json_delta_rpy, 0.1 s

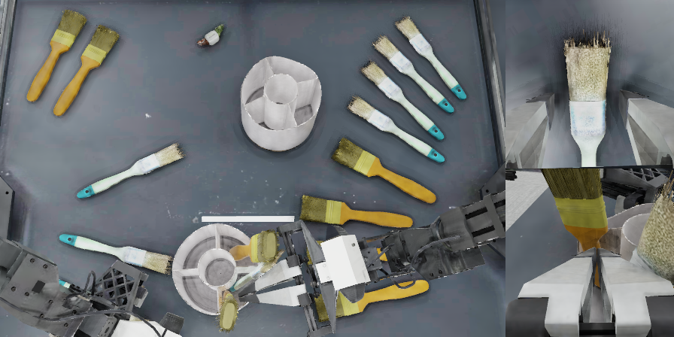R -119 1 112, -25 96 -13, 97 26 0, 0. L -145 193 13, -4 -7 -100, -90 43 0, 46. Camera -148 -4 822, 28 0 -96, -1 -100 0

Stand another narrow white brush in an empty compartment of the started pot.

{"left": {"rotation": {"roll": -0.3, "pitch": 0.0, "yaw": 0.2}, "grip": 0.05}}
